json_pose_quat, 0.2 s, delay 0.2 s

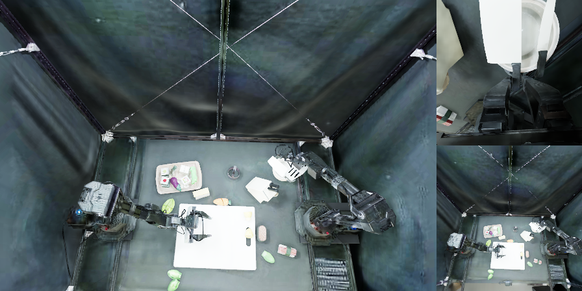R 206 -363 93, 1 0 -100, 70 -71 1, 14. L -38 30 72, -4 -91 -41, 100 -4 -1, 64. Camera -191 22 1252, 42 -2 -91, 2 -100 3
{"right": {"position": [0.206, -0.363, 0.093], "rotation": [0.004, 0.926, 0.378, 0.004], "gripper": 0.014}, "left": {"position": [-0.038, 0.030, 0.072], "rotation": [0.372, 0.604, 0.582, -0.396], "gripper": 0.064}}

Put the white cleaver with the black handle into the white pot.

{"right": {"position": [0.205, -0.361, 0.079], "rotation": [0.004, 0.926, 0.379, -0.008], "gripper": 0.007}, "left": {"position": [-0.038, 0.030, 0.073], "rotation": [0.373, 0.604, 0.582, -0.396]}}
